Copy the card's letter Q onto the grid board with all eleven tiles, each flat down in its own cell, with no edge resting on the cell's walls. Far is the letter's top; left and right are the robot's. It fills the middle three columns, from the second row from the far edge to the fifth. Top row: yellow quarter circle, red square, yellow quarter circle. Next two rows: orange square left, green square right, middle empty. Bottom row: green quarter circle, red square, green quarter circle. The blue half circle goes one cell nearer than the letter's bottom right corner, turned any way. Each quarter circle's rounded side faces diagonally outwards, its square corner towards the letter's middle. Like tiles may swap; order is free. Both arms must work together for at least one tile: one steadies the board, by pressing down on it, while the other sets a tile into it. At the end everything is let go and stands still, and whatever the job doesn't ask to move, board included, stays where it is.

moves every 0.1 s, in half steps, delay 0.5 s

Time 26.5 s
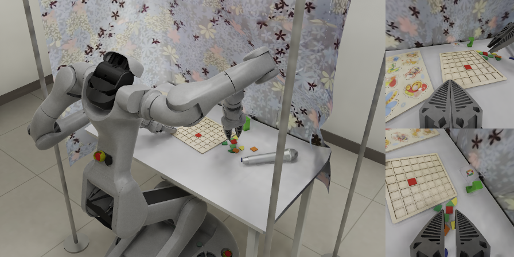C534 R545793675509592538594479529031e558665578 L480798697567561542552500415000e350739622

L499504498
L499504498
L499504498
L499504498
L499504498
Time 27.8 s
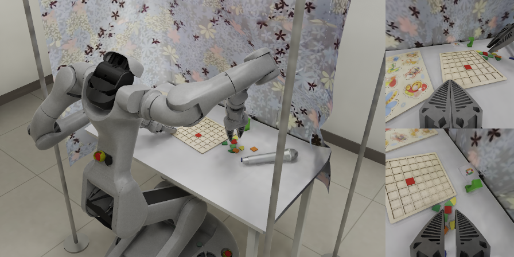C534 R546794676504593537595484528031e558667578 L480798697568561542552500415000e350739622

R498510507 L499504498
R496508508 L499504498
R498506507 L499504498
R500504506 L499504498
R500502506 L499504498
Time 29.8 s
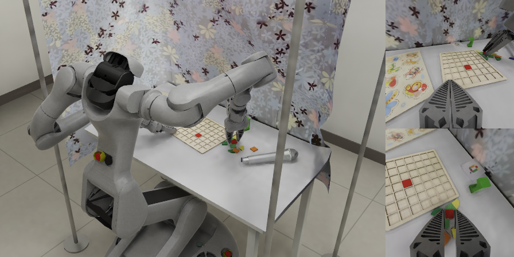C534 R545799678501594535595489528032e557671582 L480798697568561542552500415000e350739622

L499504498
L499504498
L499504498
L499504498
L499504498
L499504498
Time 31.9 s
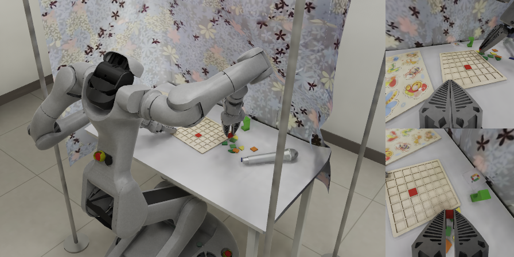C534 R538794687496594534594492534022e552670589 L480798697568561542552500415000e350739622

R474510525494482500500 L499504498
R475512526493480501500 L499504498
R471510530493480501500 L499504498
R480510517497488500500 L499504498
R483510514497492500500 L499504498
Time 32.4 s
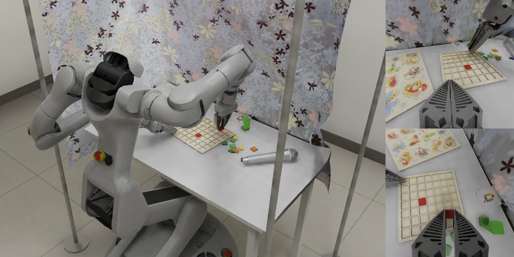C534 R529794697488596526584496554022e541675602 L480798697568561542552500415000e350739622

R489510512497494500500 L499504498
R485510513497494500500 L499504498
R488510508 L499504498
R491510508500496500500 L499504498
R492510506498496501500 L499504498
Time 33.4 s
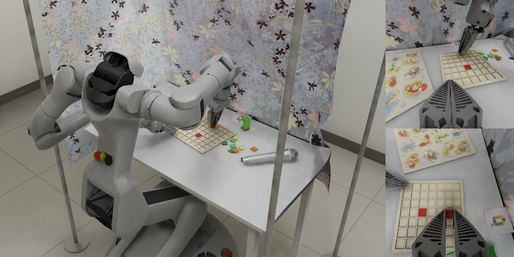C534 R522797706483597518574500567022e526689611 L480798697568561542552500415000e350739622

R502502496 L499504498
R502502496 L499504498
R503502497 L499504498
R504500499 L499504498
L499504498
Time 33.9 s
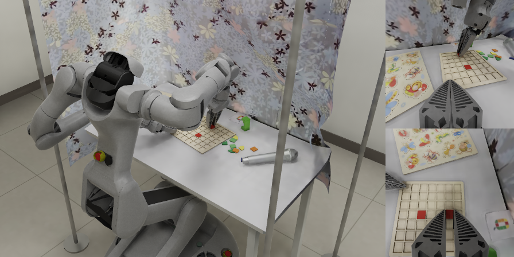C534 R521798707483597518574500567022e523693612 L480798697568561542552500415000e350739622

L499504498
L499504498
L499504498
L499504498
L499504498
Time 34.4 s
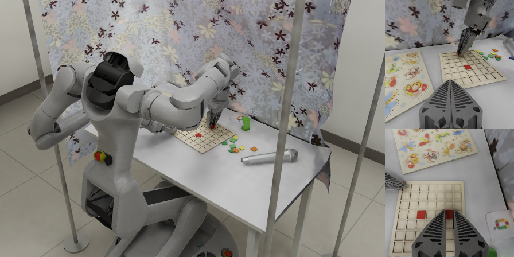C534 R521799706483597518574501567022e523694612 L480798697568561542552500415000e350739622

L499504498
R502498499500500497514 L499504498
R500500500500500497505 L499504498
L499504498
L499504498
R495502497 L499504498
R495502497 L499504498
L499504498
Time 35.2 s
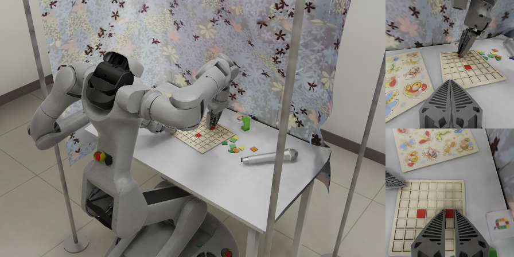C534 R522799706485597517573499568030e523693612 L480798697568561542552500415000e350739622

R503498503 L499504498
R503498503 L499504498
R505488496 L499504498
R505480490 L499504498
R521472472500506500506 L499504498
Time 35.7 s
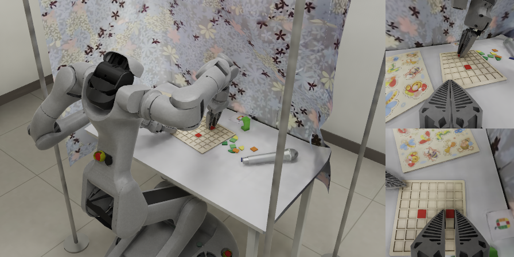C534 R521799706484597517574500568027e524692612 L480798697568561542552500415000e350739622

R533472456500512500506 L499504498
R545474441499520498500 L499504498
R548478439499528498500 L499504498
R535486455499522498500 L499504498
R536492453499524498500 L499504498
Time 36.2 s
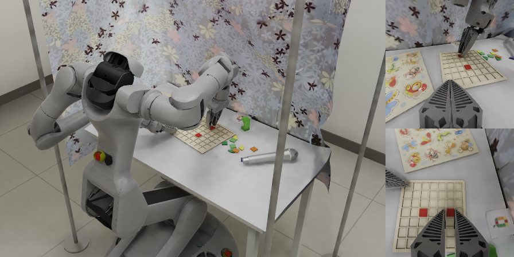C534 R521796704484597518575500567028e529686610 L480798697568561542552500415000e350739622

R537494445499530498500 L499504498
R544496434497534500500 L499504498
R544496437497534500500 L499504498
R540500442499532498500 L499504498
R534500450499526498500 L499504498
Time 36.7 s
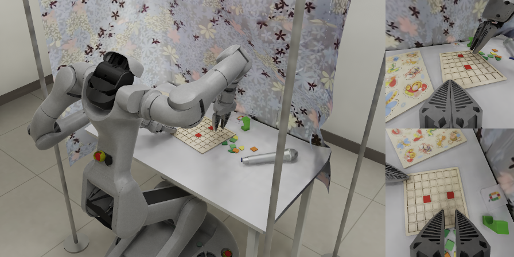C534 R530793691488597520586500551031e542673601 L480798697568561542552500415000e350739622

R526500460500520500500 L499504498
R516500479500510500500 L499504498
R513502481500508500500 L499504498
R513502481500508500500 L499504498
R516504481500508500500 L499504498
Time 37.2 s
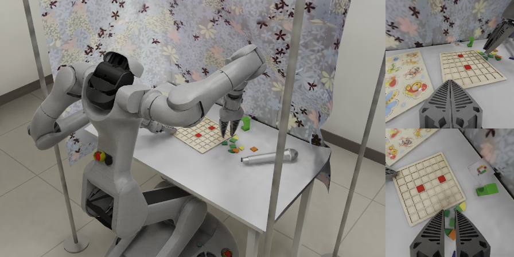C534 R539793676495598520597500525031e551669591 L480798697568561542552500415000e350739622

R512502487500508500500 L499504498
R509502489500506500500 L499504498
R509502492 L499504498
R509504492502502499500 L499504498
R509504492 L499504498
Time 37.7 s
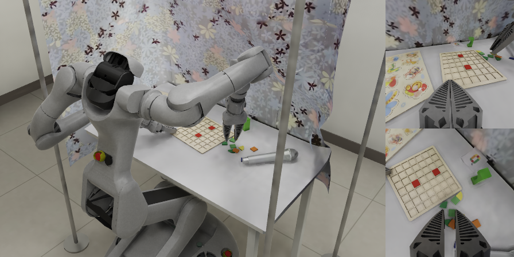C534 R542793671497598520599500517031e554669585 L480798697568561542552500415000e350739622

R508504494 L499504498
R507504496500502500500 L499504498
R507502499 L499504498
R506502500 L499504498
L499504498
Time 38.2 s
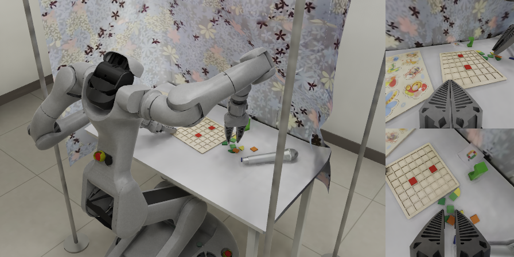C534 R544794668497598520599500514031e556669583 L480798697568561542552500415000e350739622

L499504498
L499504498
L499504498
L499504498
L499504498
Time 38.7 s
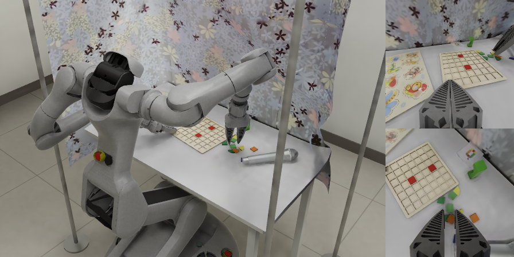C534 R544794667497598520599500513031e556669583 L480798697568561542552500415000e350739622

L499504498
R496508508 L499504498
R496516514 L499504498
R494518515501498502500 L499504498
R493510511 L499504498
R498508507 L499504498
R498510507 L499504498
R498512507 L499504498
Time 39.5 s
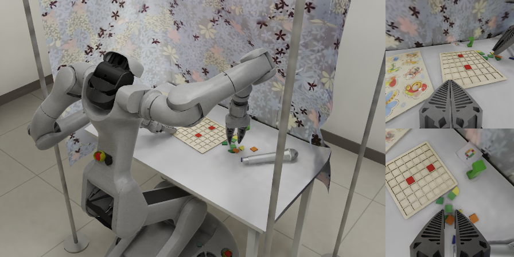C534 R545796669498598520599499513031e556669583 L480798697568561542552500415000e350739622

R498512507 L499504498
R498512504 L499504498
R500510503 L499504498
R500506503 L499504498
L499504498
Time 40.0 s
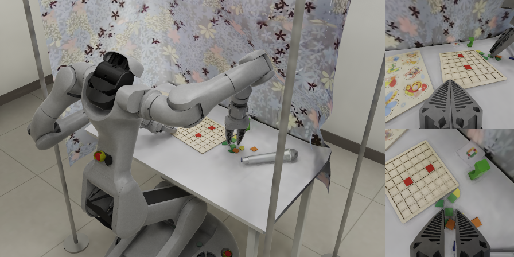C534 R544798670497598521599500513031e555672585 L480798697568561542552500415000e350739622

L499504498
L499504498
L499504498
L499504498
L499504498
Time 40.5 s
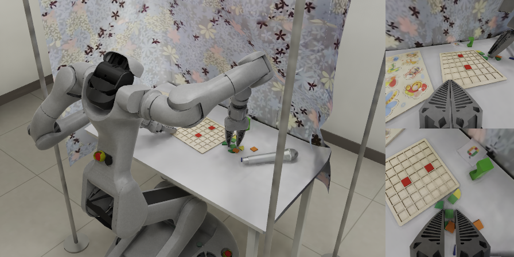C534 R544800671497598521599500513031e555673586 L480798697568561542552500415000e350739622

L499504498
L499504498
L499504498
L499504498
R500500500500500500488 L499504498
R500500500500500500488 L499504498
R500500500500500500493 L499504498
L499504498
L499504498
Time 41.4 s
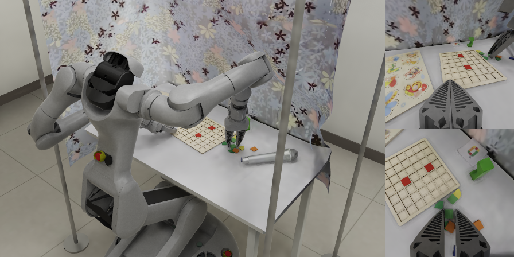C534 R544800671497598521599500514031e555673586 L480798697568561542552500415000e350739622

L499504498
L499504498
L499504498
L499504498
L499504498
L499504498
L499504498
L499504498
L499504498
R495490504500500500495 L499504498
R491480508500500500495 L499504498
R477472522499494498495 L499504498
R466470537499488498508 L499504498
R457478545500476500500 L499504498
R461488544499468498500 L499504498
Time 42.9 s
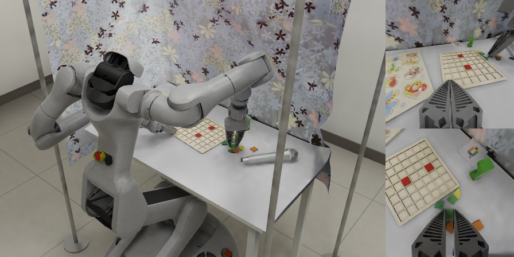C534 R544800671497598521599500514022e554673587 L480798697568561542552500415000e350739622

R461494541499466498500 L499504498
R460498536500464500500 L499504498
R462502535500464500500 L499504498
R464506535500464500500 L499504498
R466508534500468500500 L499504498
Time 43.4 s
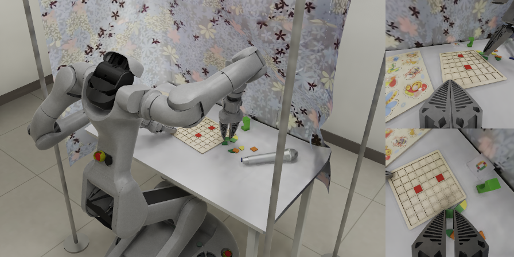C534 R536795680494598520596500529022e549672593 L480798697568561542552500415000e350739622

R471510527500474500500 L499504498
R478510521499480498500 L499504498
R483510517499486498500 L499504498
R486510514500492500500 L499504498
R489510509500494500500 L499504498
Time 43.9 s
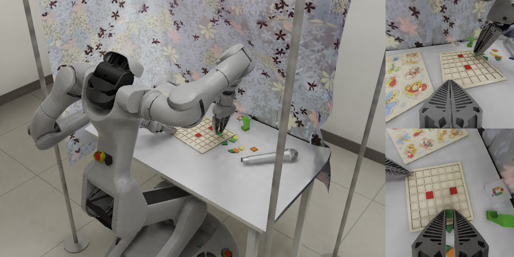C534 R527794690488598517582500557022e541674602 L480798697568561542552500415000e350739622

R492508506 L499504498
R494508505500496500500 L499504498
R495506504 L499504498
R497510503 L499504498
R498512501 L499504498
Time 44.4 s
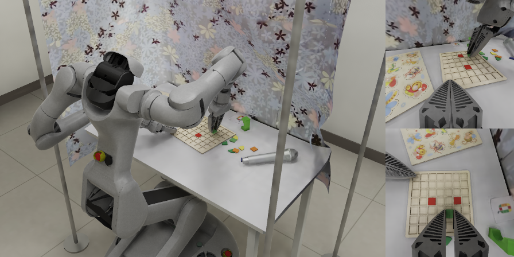C534 R522796694486598516575500566022e536677606 L480798697568561542552500415000e350739622

R500510500 L499504498
R502506499 L499504498
L499504498
L499504498
L499504498
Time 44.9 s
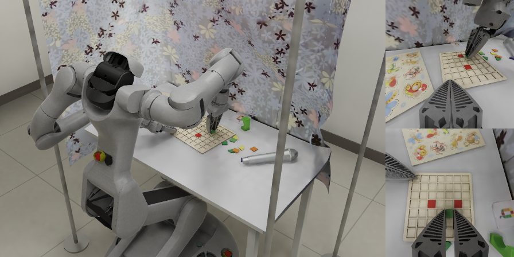C534 R521798696486598516574500567022e535679607 L480798697568561542552500415000e350739622

L499504498
L499504498
L499504498
L499504498
L499504498
L499504498
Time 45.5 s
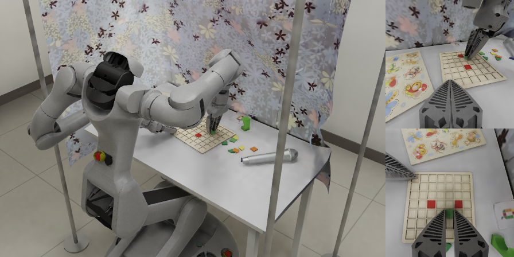C534 R521799695486598516574500567022e534680608 L480798697568561542552500415000e350739622

L499504498
L499504498
R500500500500498500514 L499504498
R500500500500498500505 L499504498
L499504498
L499504498
L499504498
L499504498
L499504498
L499504498
L499504498
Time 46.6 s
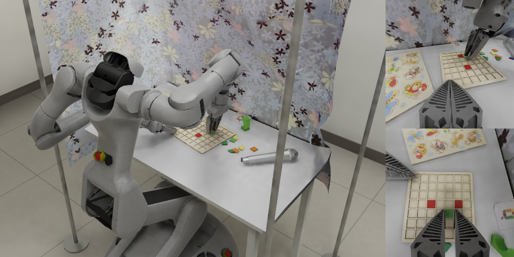C534 R521799695486598516573500568027e535679607 L480798697568561542552500415000e350739622

R506490498 L499504498
R512480492 L499504498
R533472480499502498506 L499504498
R551472470499502498506 L499504498
R561476464499504498500 L499504498
R564480461499506498500 L499504498
R561484464 L499504498
R562488465500506497500 L499504498
R563490463500506497500 L499504498
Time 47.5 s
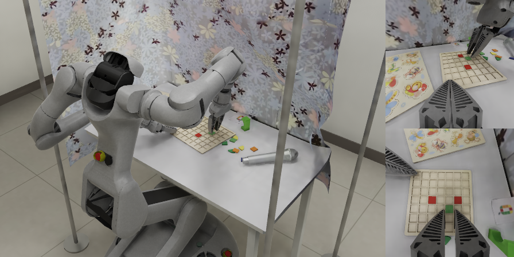C534 R526795691486598514574501568031e538676605 L480798697568561542552500415000e350739622

R561490464500506497500 L499504498
R562492465500506497500 L499504498
R564494464497506497500 L499504498
R560494465497506497500 L499504498
R558496466 L499504498
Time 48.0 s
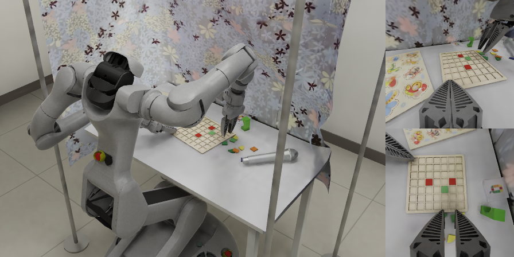C534 R541793681488598513576501564031e546670597 L480798697568561542552500415000e350739622

R555498466499504498500 L499504498
R548498470499506498500 L499504498
R533496480 L499504498
R528496484 L499504498
R525498486 L499504498
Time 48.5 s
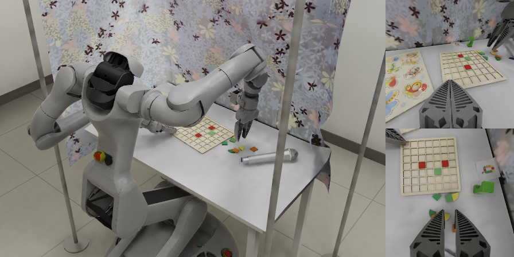C534 R555793671491599512579500561031e551668590 L480798697568561542552500415000e350739622

R521498488 L499504498
R518498490500502500500 L499504498
R515498493 L499504498
R515498496 L499504498
R512500495 L499504498
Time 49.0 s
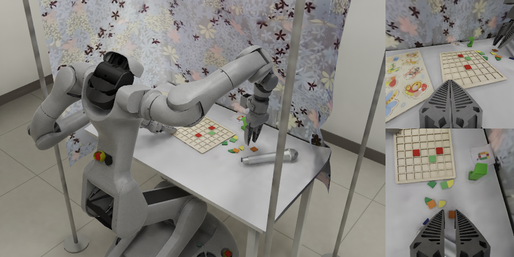C534 R564794665491599511581500559031e554667586 L480798697568561542552500415000e350739622

R512502495 L499504498
R510504494 L499504498
R508504494 L499504498
R503502497 L499504498
L499504498
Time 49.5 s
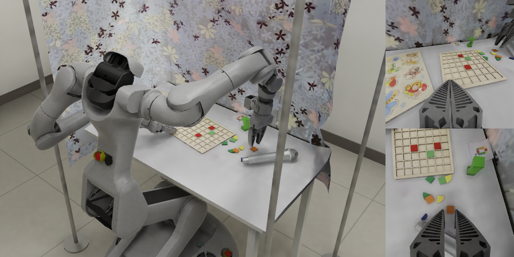C534 R567794663492599511581500559031e555668584 L480798697568561542552500415000e350739622

L499504498
L499504498
L499504498
L499504498
L499504498
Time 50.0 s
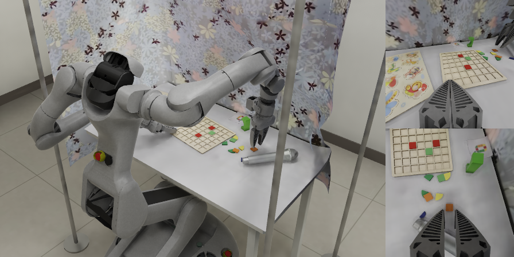C534 R569795662492599511581500559031e555669584 L480798697568561542552500415000e350739622

L499504498
R495508507 L499504498
R492514512500502500500 L499504498
R488516513 L499504498
R494510508 L499504498
R497508505 L499504498
R497510505 L499504498
R494512505 L499504498
R494512505 L499504498
R495510507 L499504498
R495508507 L499504498
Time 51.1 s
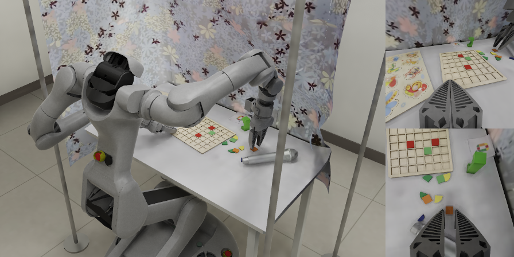C534 R568798664492599511581500558031e555671585 L480798697568561542552500415000e350739622

R497506505 L499504498
R495502504 L499504498
R497500505 L499504498
R495500504 L499504498
R495500504 L499504498
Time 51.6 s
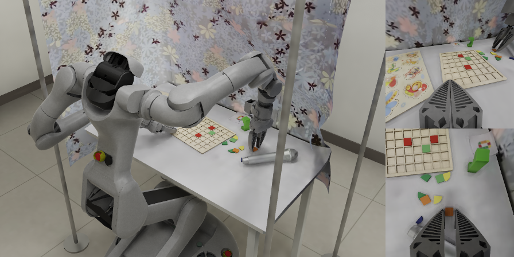C534 R568800664492599510581500558031e554672586 L480798697568561542552500415000e350739622

R495500504 L499504498
R495498504 L499504498
L499504498
L499504498
L499504498
L499504498
R500500500500500500488 L499504498
